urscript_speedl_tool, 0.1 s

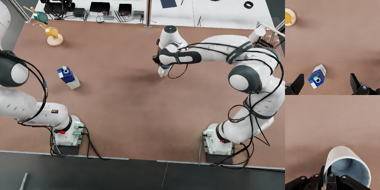R 140 978 630, -3 100 0, 98 3 -19, 10. L -432 599 733, -1 100 4, 100 1 -2, 89. Camera 1117, 1 93 37, 100 -1 0

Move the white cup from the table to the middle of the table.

speedl(in_tool([-0.156, -0.225, 0.027, -0.02, 0.00, 0.05]), a=5) # right
rq_move(255) # right
speedl(in_tool([0.000, 0.000, 0.000, 0.00, 0.00, 0.00]), a=5) # left
rq_move(1) # left
